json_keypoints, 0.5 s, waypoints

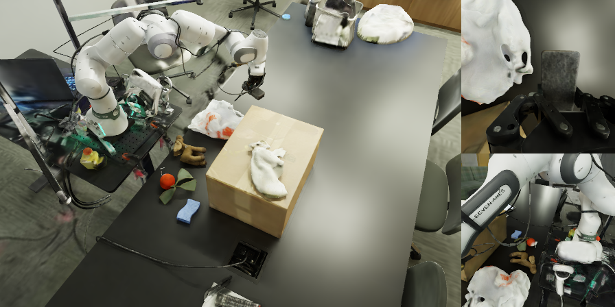R 488 559 195, -4 2 -100, 28 96 1, 51. Camera 1049 -654 1341, -31 53 -79, 86 50 0
{"arm": {"points": [493.0, 556.7, 314.8, 477.8, 524.9, 194.8, 498.0, 592.9, 195.2]}}

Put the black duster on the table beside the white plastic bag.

{"arm": {"points": [447.1, 614.0, 188.7, 437.8, 601.5, 68.7, 455.9, 626.8, 68.7]}}
